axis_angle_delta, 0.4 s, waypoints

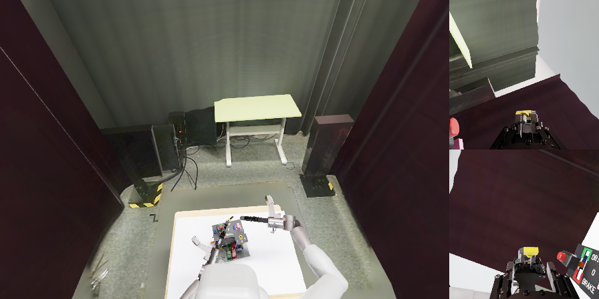R 456 -104 324, 15 99 8, 37 2 -93, 48. L 439 -15 319, 84 -43 33, -38 -2 93, 14. Camera -55 -9 1386, 71 -2 -71, -6 -100 -3

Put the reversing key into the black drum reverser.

right position: 0.8 5.1 0.5; rotation: 0.75 -0.31 -0.58 0.9; gripper: 4.9
left position: 0.0 0.0 0.1; gripper: 0.0
